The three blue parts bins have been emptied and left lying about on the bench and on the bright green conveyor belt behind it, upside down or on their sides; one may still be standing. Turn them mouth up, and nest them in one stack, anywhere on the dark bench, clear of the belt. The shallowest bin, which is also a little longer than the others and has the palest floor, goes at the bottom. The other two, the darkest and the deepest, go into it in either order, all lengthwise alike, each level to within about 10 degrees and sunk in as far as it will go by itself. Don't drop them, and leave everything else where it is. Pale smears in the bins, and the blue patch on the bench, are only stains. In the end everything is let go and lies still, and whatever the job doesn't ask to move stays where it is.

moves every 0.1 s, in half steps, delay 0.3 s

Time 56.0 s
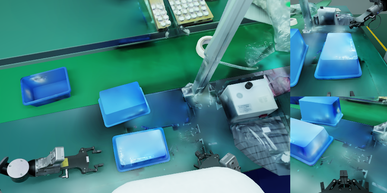C564 R546698287445541572579500561000e612621184 L457705284587544521524500403044e395635202

R500498500500500500540 L511500504500500502522
R500498500500500500540 L523498508500502502522
R500500500500500500536 L533494508500504500514
R500500500500500500516 L524494505
R500500500500500500505 L521494506
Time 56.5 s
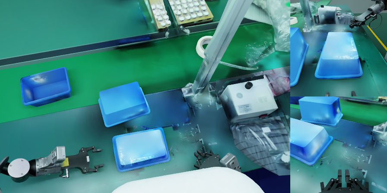C564 R546697287445541572579500561028e612621184 L459705285587545521524500403063e395635202

L527496507500502502500
L533496508
L523494507
L521496506502502500500
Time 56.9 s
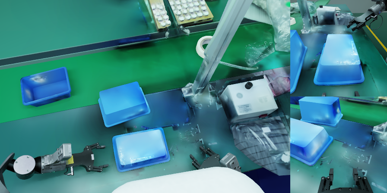C564 R546697287445541572579500561043e612620184 L463704286587546520523499403065e396637203

L527496507500504502500
L533494508
L523494507
L522496500502496500500
